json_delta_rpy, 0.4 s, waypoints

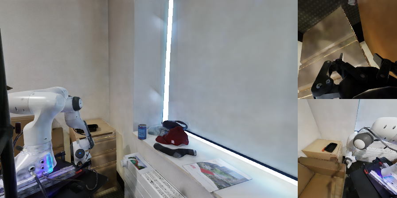R 481 311 -267, 43 56 -71, -55 78 29, 86. Camera -399 -800 540, 89 43 -13, 44 -90 2

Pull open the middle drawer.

{"arm": {"position": {"x": 5.4, "y": -1.9, "z": -7.5}, "rotation": {"roll": -1.9, "pitch": -0.8, "yaw": 0.0}}}
